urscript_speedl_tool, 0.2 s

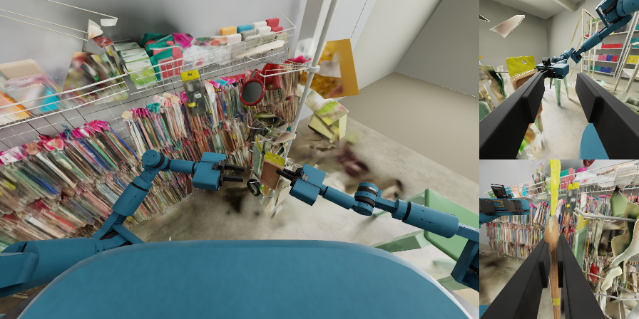R 162 530 388, -84 1 54, 54 0 84, 7. L 2 481 337, 98 -2 -17, -17 0 -98, 37. Base. Camera 1268, 0 76 65, 100 0 0

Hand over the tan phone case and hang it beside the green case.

speedl(in_tool([0.005, 0.015, 0.003, -0.03, 0.01, -0.01]), a=5) # right
rq_move(255) # right
speedl(in_tool([0.000, 0.000, 0.000, 0.00, 0.00, 0.00]), a=5) # left
rq_move(126) # left
set_base([0.000, 0.000, 0.00])
